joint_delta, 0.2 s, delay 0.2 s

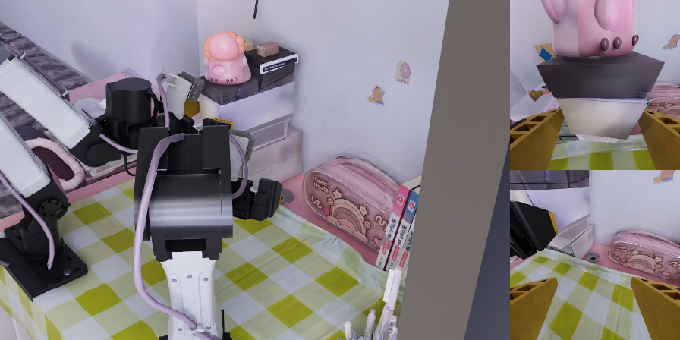R joints 53 76 25 30 26 9, 278 17 141, 85 40 -33, 43 -90 0, 94. L joints -15 67 13 49 -13 -1, 342 182 181, 100 -2 -8, -2 -100 -1, 94. Camera -315 -708 739, 55 65 -52, 76 -65 0

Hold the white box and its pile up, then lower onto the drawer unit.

L516559544529513504500
